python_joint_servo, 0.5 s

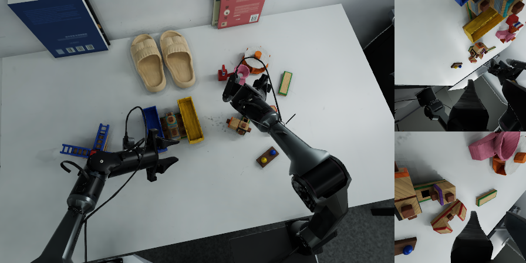R joints 20 113 -88 -37 62 -16, 441 -265 123, 35 -48 -80, 67 -47 58, 45. L joints -18 89 -58 -63 49 -41, 301 42 180, 18 -78 -60, 80 -24 55, 47. Camera 118 13 930, 29 -6 -96, -19 -98 0
right.servo_j([0.342, 1.977, -1.530, -0.639, 1.088, -0.271])
right.gripper.move(0.045)
left.servo_j([-0.315, 1.558, -1.019, -1.107, 0.850, -0.717])
left.gripper.move(0.047)

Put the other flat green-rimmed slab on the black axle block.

right.servo_j([0.188, 2.066, -1.674, -0.463, 1.052, -0.087])
right.gripper.move(0.050)
